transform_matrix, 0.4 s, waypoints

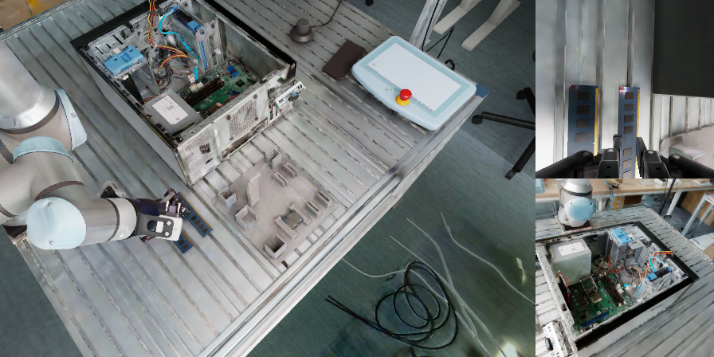R 242 -284 30, 55 1 -84, 84 0 55, 19. Camera 192 -630 763, 31 34 -89, 74 -68 0
matrix: -0.011 0.836 0.549 0.242 1.000 0.005 0.013 -0.284 0.008 0.549 -0.836 0.030; gripper: 0.019

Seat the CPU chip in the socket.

matrix: -0.011 0.837 0.547 0.229 1.000 0.007 0.010 -0.286 0.004 0.547 -0.837 0.067; gripper: 0.052
